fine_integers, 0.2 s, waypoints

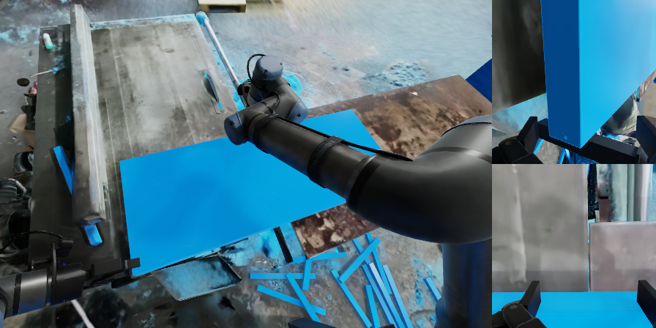R 767 -138 25, 10 1 -100, 13 -99 0, 87. L 364 272 40, 10 -83 -54, 6 -54 84, 88. Camera 263 70 713, 46 -20 -87, -22 -97 11
76679,-13765,2490,-31242,-1961,-1528,8724,36380,27211,3985,21392,1276,733,8758

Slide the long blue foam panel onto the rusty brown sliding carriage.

76676,-13747,2503,-31268,-1658,-1527,8720,36461,26619,2942,21408,1274,715,8760
